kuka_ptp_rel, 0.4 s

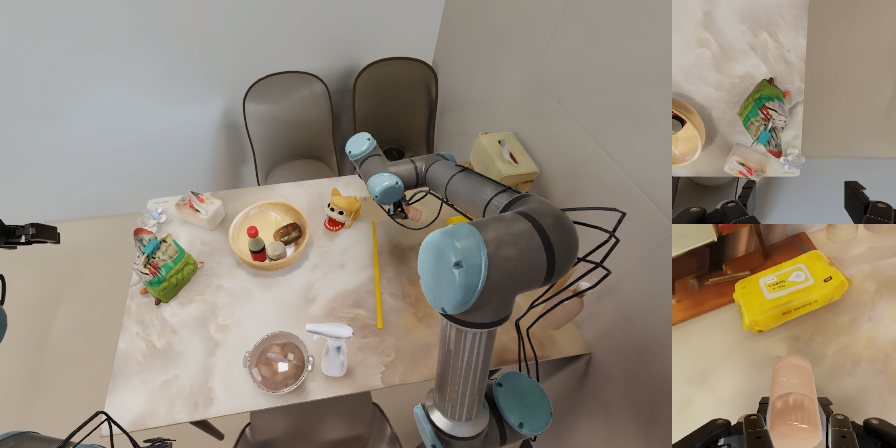R joints 97 -70 96 -112 -119 -60, 573 -348 166, -1 -50 -87, -93 32 -17, 41. L joints 71 -127 111 -104 -81 -16, 378 477 452, 52 -1 -85, 0 100 -1, 73. Camera -121 -24 1020, 62 -10 -78, -16 -99 0

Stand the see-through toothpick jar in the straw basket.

R: PTP_REL {A1 1.48, A2 -1.68, A3 -5.80, A4 2.07, A5 9.88, A6 7.98}
R: GRIP(0.5)
L: GRIP(73.1)
